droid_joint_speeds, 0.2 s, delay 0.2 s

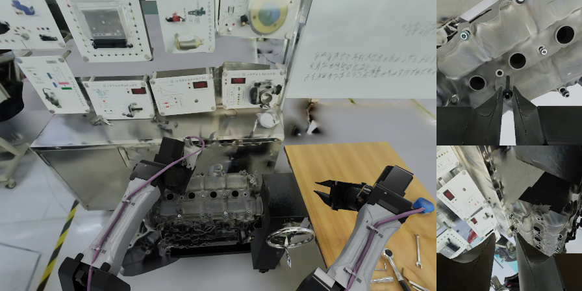R joints -48 86 90 -62 -37 63, 315 -370 298, 73 10 -68, -68 21 -70, 23. L joints -21 99 101 -57 2 11, 388 64 241, 53 -24 -81, -51 -86 -8, 10. Camera -50 -34 888, 70 -4 -72, -7 -100 -1

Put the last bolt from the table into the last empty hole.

[0.00, 0.00, 0.00, 0.00, 0.00, 0.00, 0.72, 0.01, 0.00, 0.01, 0.00, 0.00, 0.00, 1.00]
